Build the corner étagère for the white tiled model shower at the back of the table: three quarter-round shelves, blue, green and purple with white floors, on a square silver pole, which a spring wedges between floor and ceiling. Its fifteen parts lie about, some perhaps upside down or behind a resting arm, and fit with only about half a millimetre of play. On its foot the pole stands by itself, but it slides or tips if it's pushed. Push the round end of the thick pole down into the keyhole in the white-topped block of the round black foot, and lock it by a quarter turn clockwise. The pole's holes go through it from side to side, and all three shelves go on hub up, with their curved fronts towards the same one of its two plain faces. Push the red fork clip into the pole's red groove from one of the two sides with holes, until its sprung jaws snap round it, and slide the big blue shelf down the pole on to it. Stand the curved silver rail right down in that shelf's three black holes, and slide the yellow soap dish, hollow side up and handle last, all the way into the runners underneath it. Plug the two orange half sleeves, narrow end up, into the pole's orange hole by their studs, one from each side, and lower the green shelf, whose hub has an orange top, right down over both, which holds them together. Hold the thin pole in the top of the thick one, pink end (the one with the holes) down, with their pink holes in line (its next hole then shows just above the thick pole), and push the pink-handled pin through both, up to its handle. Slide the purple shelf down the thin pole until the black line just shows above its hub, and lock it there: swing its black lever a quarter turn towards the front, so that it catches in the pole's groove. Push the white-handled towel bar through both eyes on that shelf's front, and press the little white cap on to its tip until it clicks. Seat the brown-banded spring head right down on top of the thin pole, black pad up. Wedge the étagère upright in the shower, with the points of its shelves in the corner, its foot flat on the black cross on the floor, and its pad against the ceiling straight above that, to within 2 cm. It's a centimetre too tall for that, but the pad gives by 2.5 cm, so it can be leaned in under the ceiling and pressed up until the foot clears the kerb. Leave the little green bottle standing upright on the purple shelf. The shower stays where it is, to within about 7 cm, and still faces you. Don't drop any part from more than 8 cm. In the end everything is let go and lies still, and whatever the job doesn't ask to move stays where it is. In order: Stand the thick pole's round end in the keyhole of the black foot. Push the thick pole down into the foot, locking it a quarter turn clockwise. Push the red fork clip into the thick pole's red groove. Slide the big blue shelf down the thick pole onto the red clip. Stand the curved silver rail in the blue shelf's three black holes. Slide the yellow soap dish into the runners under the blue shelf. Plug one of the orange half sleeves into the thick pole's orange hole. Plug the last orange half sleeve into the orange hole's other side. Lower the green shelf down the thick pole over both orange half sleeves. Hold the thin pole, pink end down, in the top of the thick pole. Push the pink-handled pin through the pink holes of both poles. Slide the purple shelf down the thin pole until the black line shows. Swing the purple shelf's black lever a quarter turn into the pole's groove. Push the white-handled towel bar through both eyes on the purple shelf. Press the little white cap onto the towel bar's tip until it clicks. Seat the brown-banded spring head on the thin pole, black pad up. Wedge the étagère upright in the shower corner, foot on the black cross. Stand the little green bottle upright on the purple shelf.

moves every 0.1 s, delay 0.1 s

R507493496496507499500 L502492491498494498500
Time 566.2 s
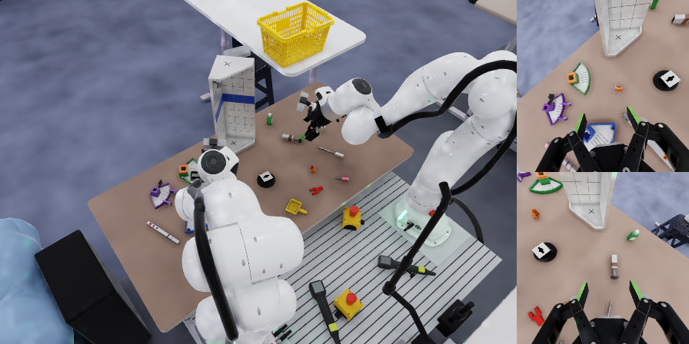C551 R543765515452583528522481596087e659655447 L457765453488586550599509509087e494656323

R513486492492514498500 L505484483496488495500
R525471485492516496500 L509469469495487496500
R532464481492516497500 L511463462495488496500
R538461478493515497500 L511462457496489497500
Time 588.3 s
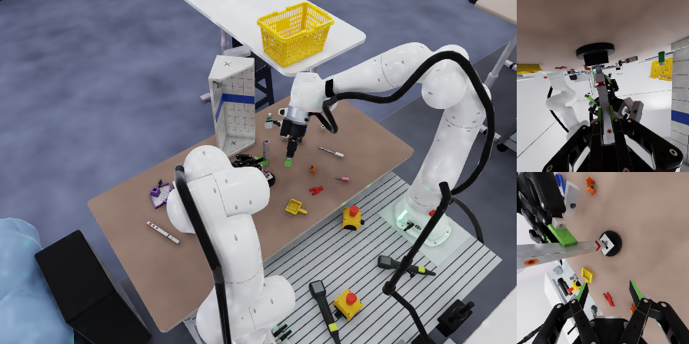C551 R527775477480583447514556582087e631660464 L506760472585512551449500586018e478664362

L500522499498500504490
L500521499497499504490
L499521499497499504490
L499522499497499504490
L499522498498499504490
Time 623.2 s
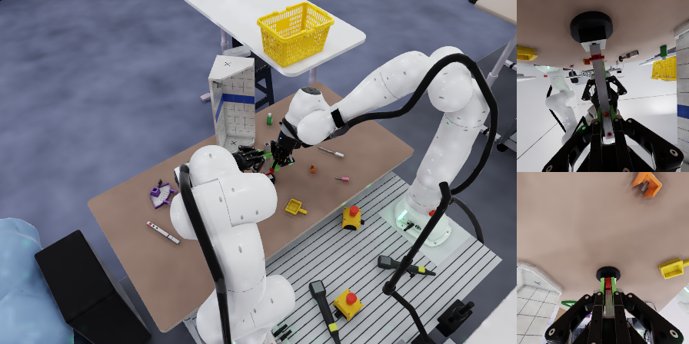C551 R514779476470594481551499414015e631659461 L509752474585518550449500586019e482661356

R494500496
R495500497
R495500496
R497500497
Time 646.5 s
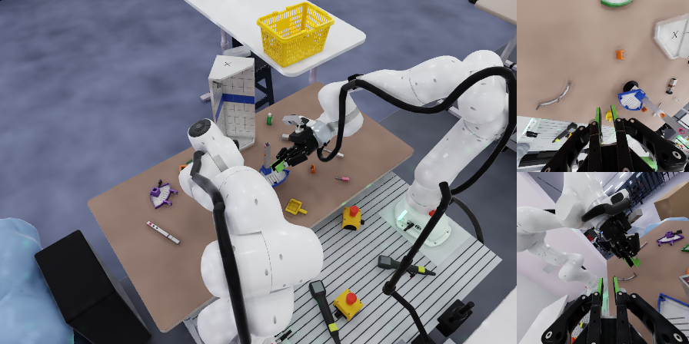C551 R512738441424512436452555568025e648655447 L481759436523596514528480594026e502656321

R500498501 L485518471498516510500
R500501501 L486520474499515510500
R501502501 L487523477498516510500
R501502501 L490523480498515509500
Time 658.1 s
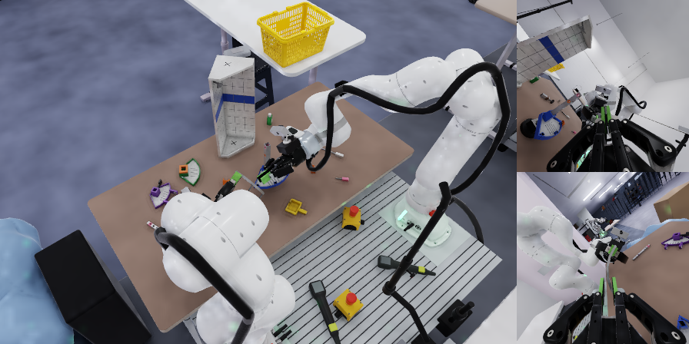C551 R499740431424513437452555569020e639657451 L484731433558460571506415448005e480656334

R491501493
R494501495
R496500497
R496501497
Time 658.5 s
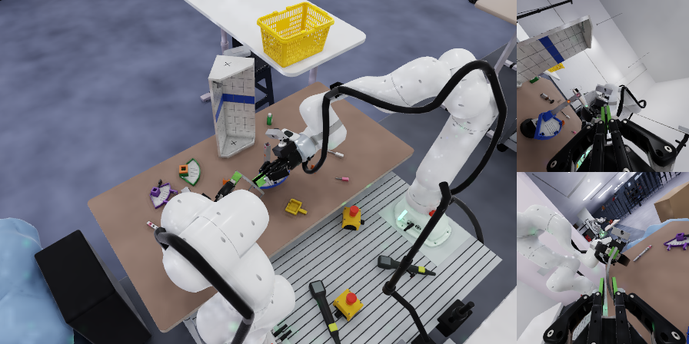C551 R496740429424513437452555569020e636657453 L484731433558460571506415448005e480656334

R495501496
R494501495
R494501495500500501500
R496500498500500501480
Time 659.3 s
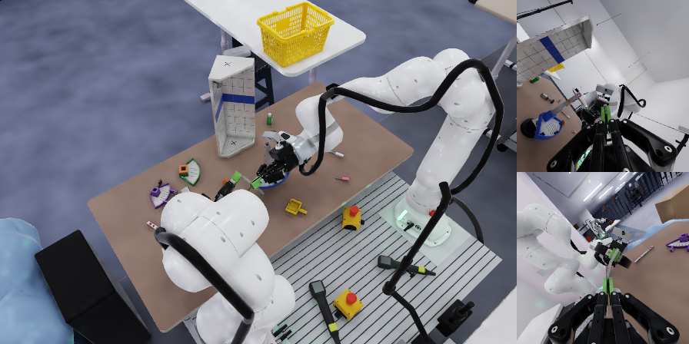C551 R494741427424512437451554569006e634658455 L483731433558460571506415448005e480656334

R500500500500500500493
R500500500500500500493
hold
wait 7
L501500500500500500514
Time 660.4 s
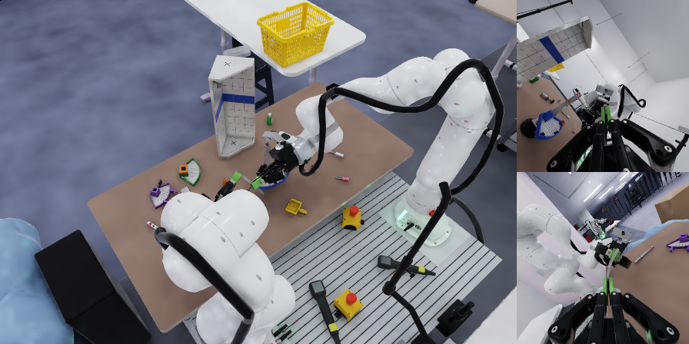C551 R494741427423512437451554569006e634658455 L483731433558460571506415448005e480656334

L501500500500500500513
L501500500500500500512
L497501501
L497501501
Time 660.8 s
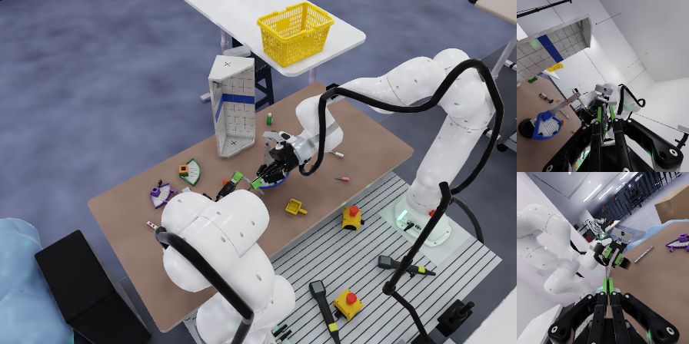C551 R494741427423512437452554569006e634658455 L484731433558460571505415448018e480656334

L498501501
hold
hold
hold
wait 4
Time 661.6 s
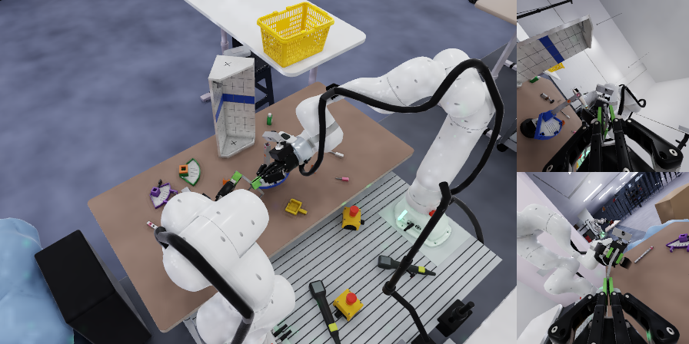C551 R494741427423512437452554569006e634658454 L483732433558460572506415448018e479657335

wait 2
L493505491
L486510482
R502496503507500496493 L482512475
R504493506515500492493 L483511477
R508484509518500489493 L489513482495507501500
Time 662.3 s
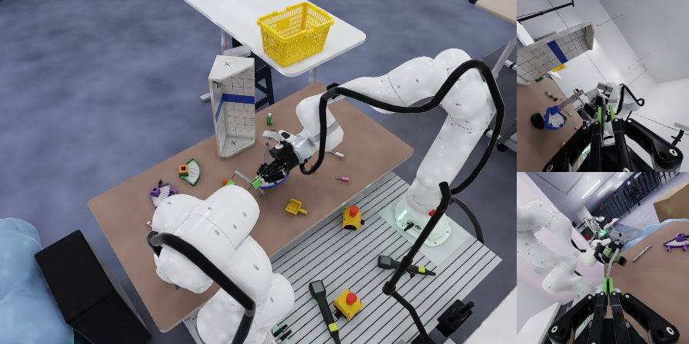C551 R495740429424522439454549574006e638657452 L477736425557460572506414449018e476657337

R511483511517499489493 L494516484490513501500
R514489519516498490493 L502516492487515502500
R514491523516498490493 L509519498487514502500
R516497524516498489493 L520521506486513503500
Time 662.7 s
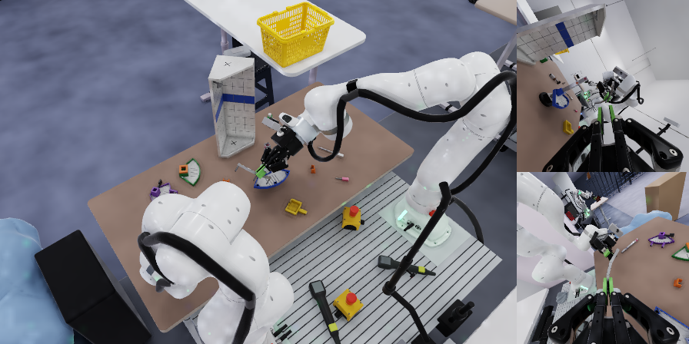C551 R499734435430547446459535584006e647656443 L477743421571474565498407464018e474658339

R518501523516497489493 L523522510486513503500
R517511524515497489493 L526521513486511503500
R517517524514497489493 L526520513487510503500
R512514515509498492493 L518514510491507503500
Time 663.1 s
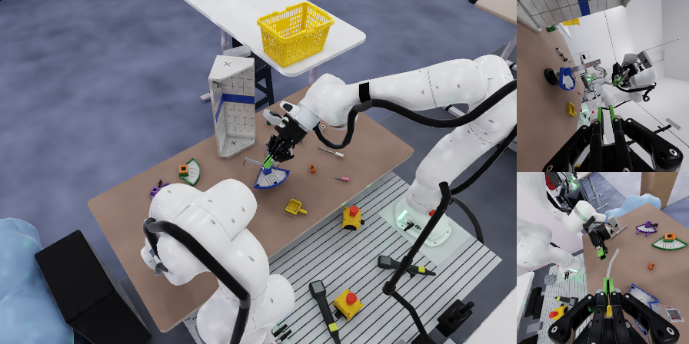C551 R506737445440568457460521589006e651656440 L488753426582489556497401485018e475658342

R511518513509498493493 L517512511491507503500
R512525517511497492493 L520516512488507502500
R511525516510498492493 L522515512490507503500
R508525513509497493493 L518513512491506503500
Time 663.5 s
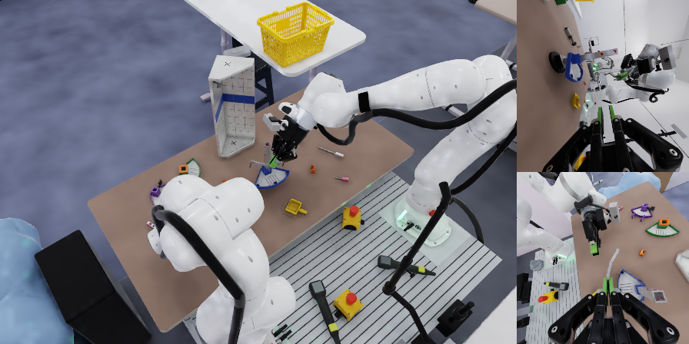C551 R511745451449579465459513590006e649656440 L496759431588500547500400500018e478659345

R509529513510497492493 L516512510489506503500
R509531513510497491493 L518512510490507504500
R505528510509497492493 L516511510491506504500
R504523507508498493493 L511509506491505503500
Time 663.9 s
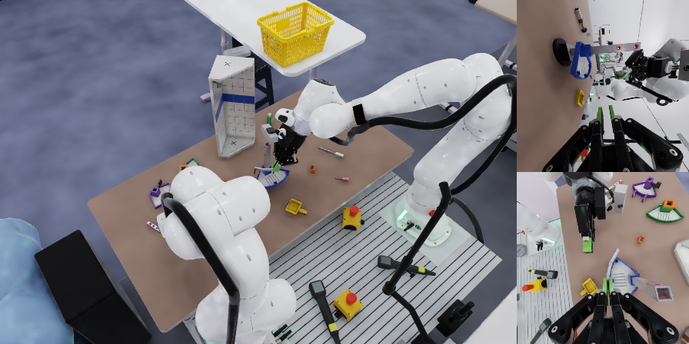C551 R514756456460588475455506589006e645656443 L503763435591511539505401515018e480659348

R503521505507498494493 L509507504492504503500
R503518505506498495493 L508506504493503503500
R502511504504499496493 L505504503496502502500
R501509502502499498493 L504502501496503502500
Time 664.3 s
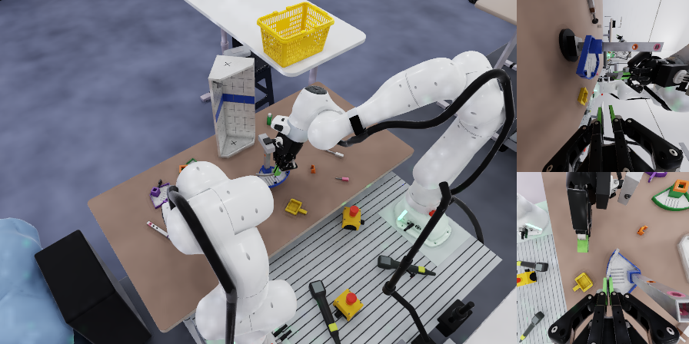C551 R515763457467593481454501589006e642656447 L506766436593517534509403524018e481659350

R501508501501499499493 L502502501495503502500
R501510502501500499493 L503502502495503503500
R501510502502500498493 L503503501495502502500
R501509501 L503503500495502502500
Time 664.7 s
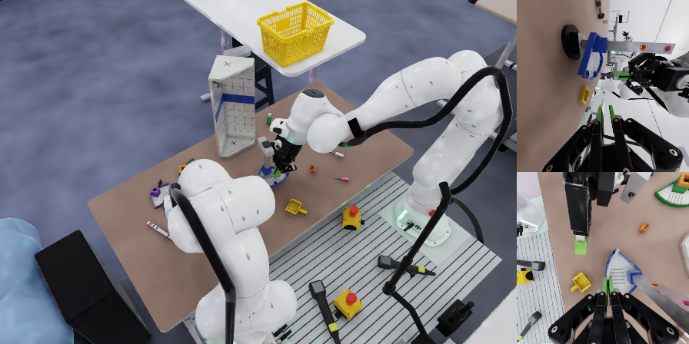C551 R515766457468593482453501588006e640656448 L507767437593522529512406531018e481659350

R501508501 L502502500496503502500
R501508502501499499493 L502501501496503502500
R501506501
R500503500
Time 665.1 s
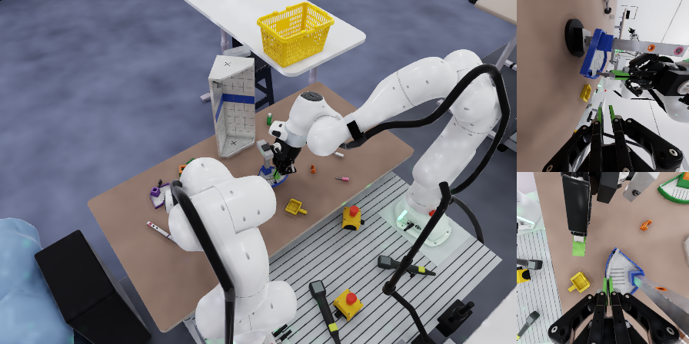C551 R515769457470594483452500588006e639657450 L508767437594525525515408535018e482659350

R501500501
R502501501
R502501501
R502501501
R502501501
R502501501
hold
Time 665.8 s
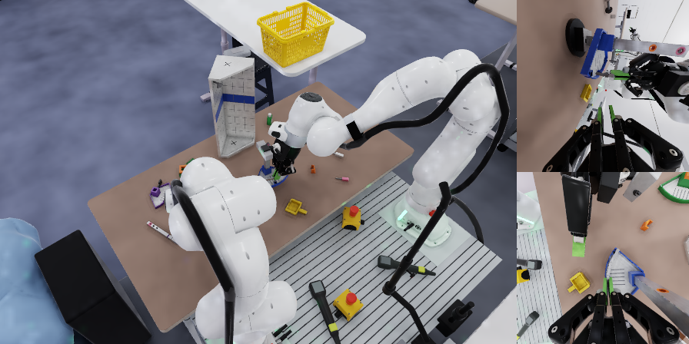C551 R515769458470594483452500588006e638657450 L508767437594525525515408535018e482659350

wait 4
R500502500501500501493
R501504500502499501493
R501506500
R500505500
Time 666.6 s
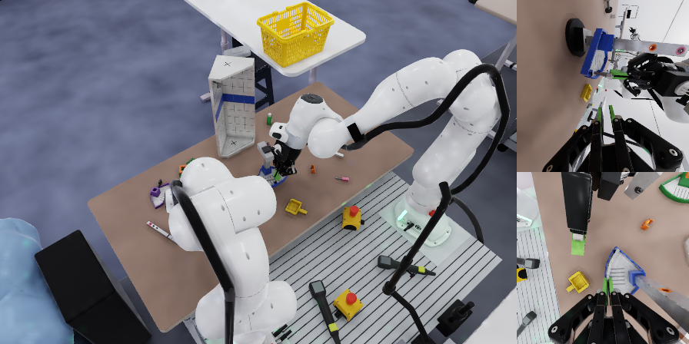C551 R516771458470594485451498587006e638657450 L508767437594525525515408535018e482659350

R498505500
R498505500
R499504500
R500502501
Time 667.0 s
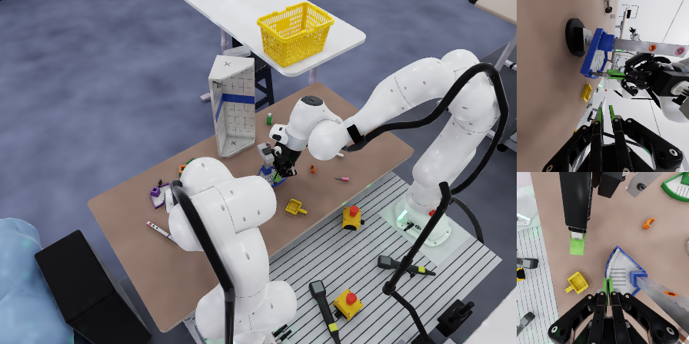C551 R515772457469594485451498587006e638657451 L508767437594525525515408535018e482659350

R500502501
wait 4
R500503501
R499503500500501500493
R499503500
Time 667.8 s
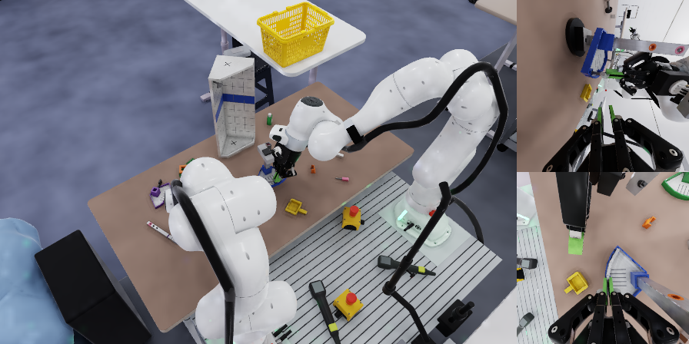C551 R515773458469594485452498588006e637657451 L508767437594525525515408535018e482659350

R499503500501501500493
R499502500
hold
hold
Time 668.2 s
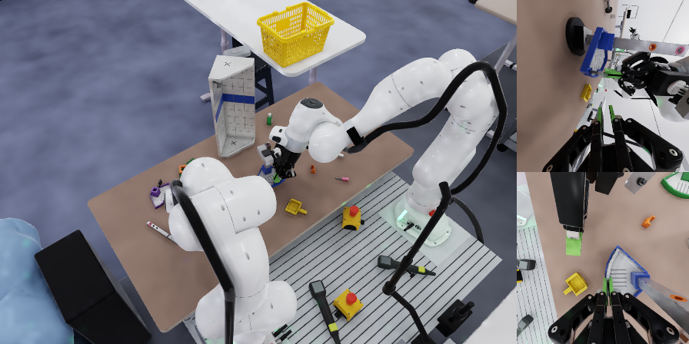C551 R515774458469594486453498588006e637657452 L508767437594525525515408535018e482659350

hold
R500501500500500500516
R500500500500500500516
R500500500500500500515
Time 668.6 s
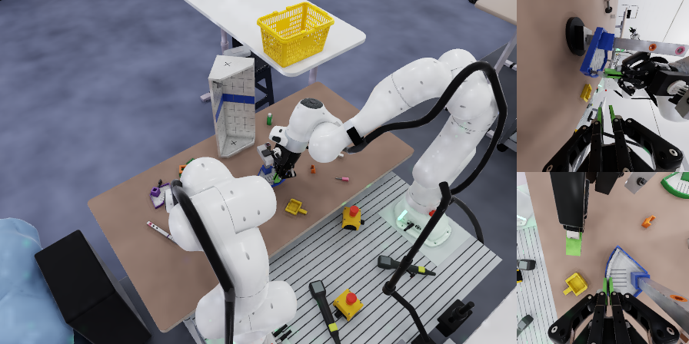C551 R515774458469594486453498588015e637657452 L508767437594525525515408535018e482659350

R499499500500500500507
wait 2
R499498499
R499498499
hold
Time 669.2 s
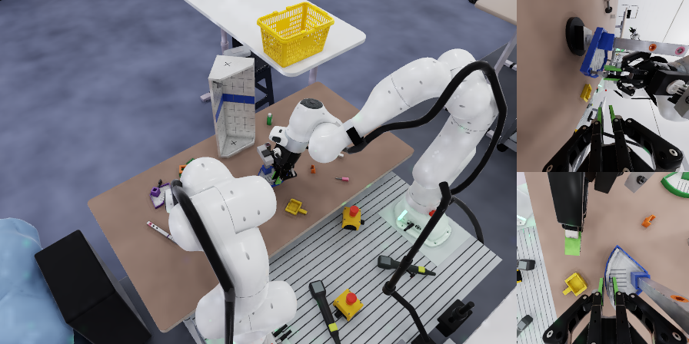C551 R515774458469594486453498588022e637657452 L508767437594525525515408535018e482659350

hold
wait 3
R503491502 L499499502493497500520
R506482503 L498497503486493500520
R508476503 L497493507484492500516
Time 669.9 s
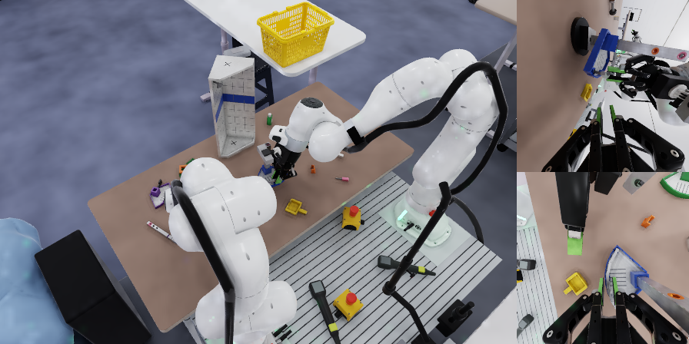C551 R516770458469594486453497588022e639657450 L507767438592528527513412546031e482659349

R508478502 L497491509484492499507
R507484502502492501512 L494490513485492498500
R506486501506485501512 L493488515485492498500
R506489498507483501509 L492484517485492498500
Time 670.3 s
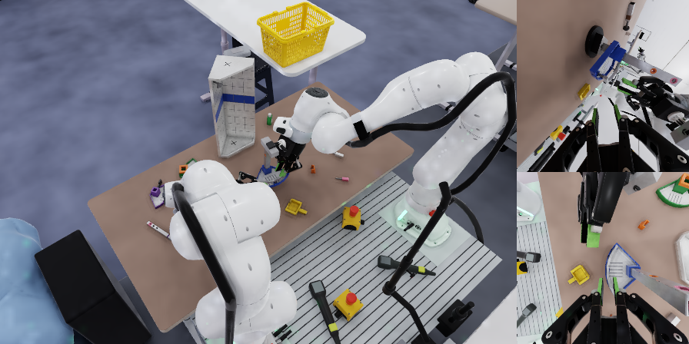C551 R519762459470595487443493582033e645656443 L504763442589533531504426567038e484658344

R507490497507483501500 L492484518484492499500
R508492497506483501500 L492484518484491499500
R509493496507483501500 L491484518485491498500
R510494493507483501500 L492484518485491497500
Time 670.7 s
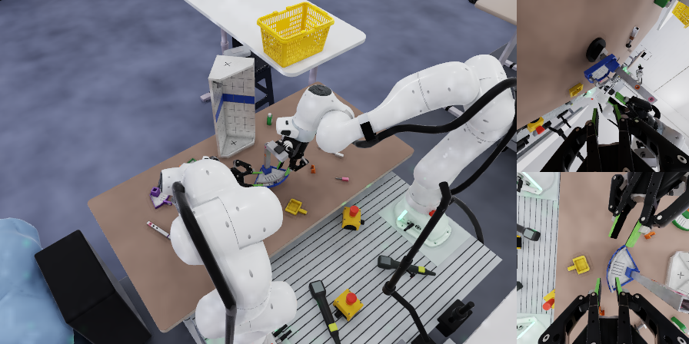C551 R522758457472595490424484563034e649656439 L501755450586538534492443582038e484657341

R510496492507483501500 L491484519485491498500
R511498492507483500500 L493485520485491498500
R510499492507483500500 L494485520485491497500
R511500490506483500500 L495488519486491497500
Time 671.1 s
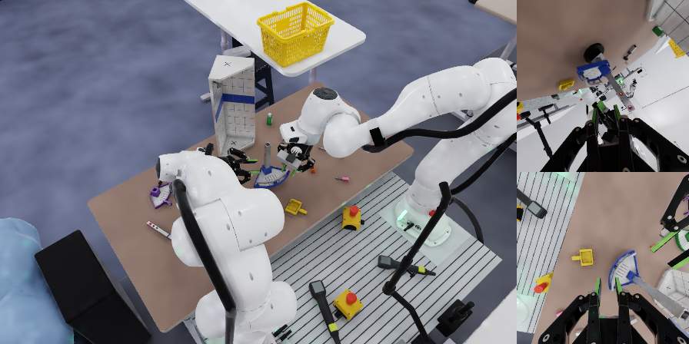C551 R526757453474596493411478539034e654656436 L497749458582542537477464591038e485657341

R511500490506483500500 L496490519486490497500
R512502489506483500500 L500494517486490497500
R511503489506483500500 L502496517486490497500
R511505489506482499500 L506500516486489497500
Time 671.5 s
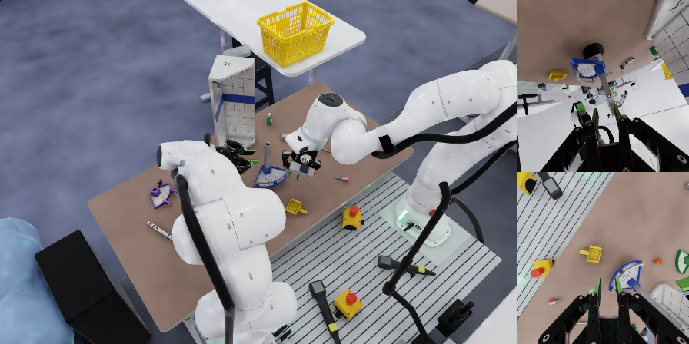C551 R531758448476597496404476512034e658657434 L497745465578547540462485591038e486657341

R510506489506482500500 L509503515486489497500
R511508489506483500500 L514508512491493498500
R511508489506483500500 L516511511496497499500
R511509489506483499500 L510508508
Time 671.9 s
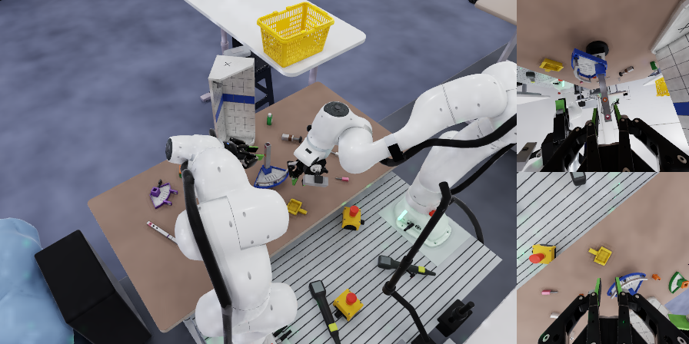C551 R535761443478597499404478484034e661657433 L502748469575551542452499588038e487657343

R509509489506482499500 L503503505
R509511490506482499500 L498498501
R509512490505483499500
R508513491505483499500
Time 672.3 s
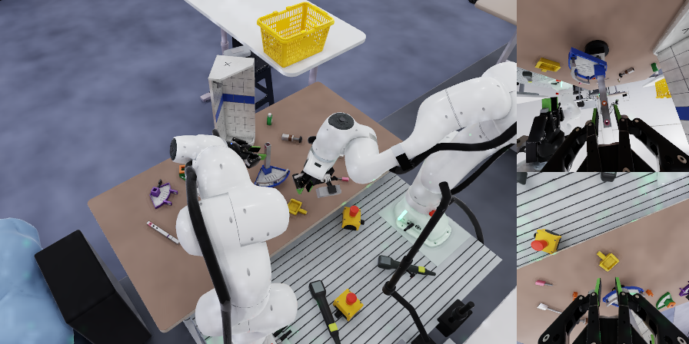C551 R539765438480598502412483457034e663657433 L502748470575551542452499587038e487657344

R507514491505482499500
R506515491505482499500
R506515493505483498500
R504515494505483498500
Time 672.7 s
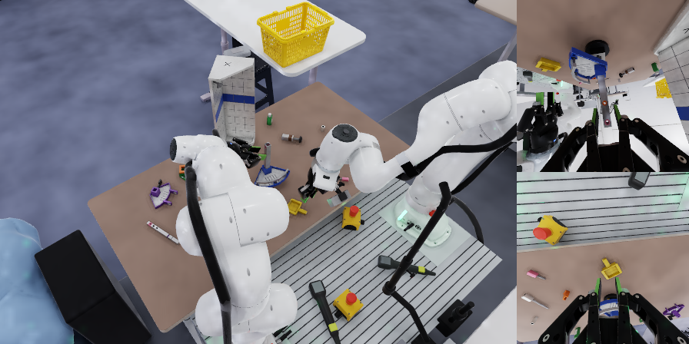C551 R542771434482598505426489433034e662657434 L502748470575551542452499588038e487657344

R503516494505482498500
R502516496504483498500
R501514498504486498500
R500510499503489499500
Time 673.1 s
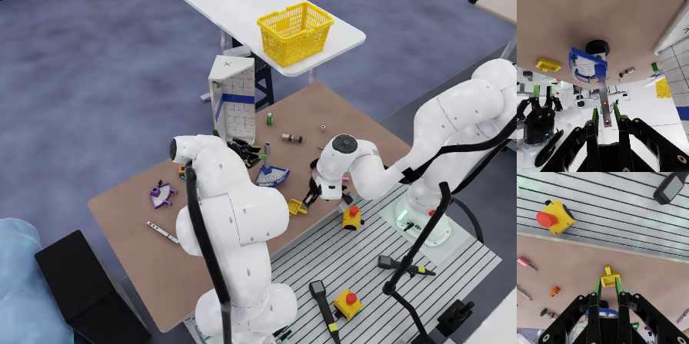C551 R544777433484598507444497417034e659656436 L502748470575551542452499588038e487657344

R499508499501494499500
R499508500500496500500
R498508501501496500500
R499508501501497500500
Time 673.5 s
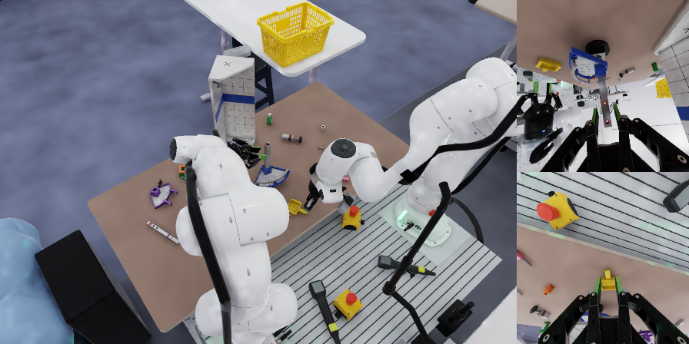C551 R544780432484598508451499413034e656656437 L502748470575551542452499588038e487657344

R499508501501497499500
R499506500
R499503500
hold
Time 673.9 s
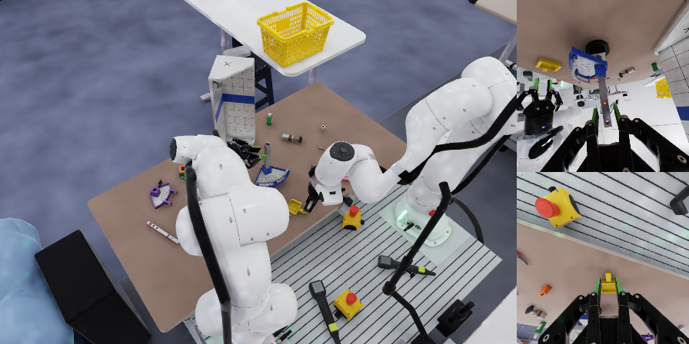C551 R544782433485598508453500412034e654656438 L502748470575551542452499588038e487657344

hold
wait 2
R499506501 L504503503
R498511501 L509506505
R497515501 L511507507
